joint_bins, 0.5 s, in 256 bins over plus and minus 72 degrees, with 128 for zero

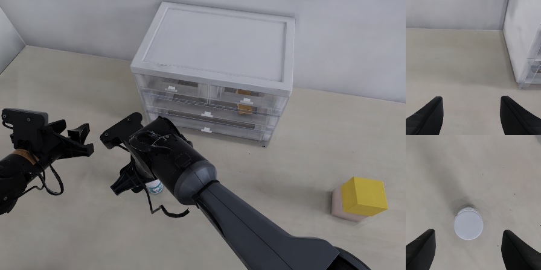R joints 47 123 -105 0 56 0, 305 117 122, 20 27 -94, 80 -59 0, 59. L joints -2 81 -22 1 -25 0, 353 304 155, 88 2 -48, 2 -100 0, 49. Camera 104 -43 634, 51 11 -85, 21 -98 0

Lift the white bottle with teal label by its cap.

128 134 131 128 118 128 150 128 128 128 128 128 128 131
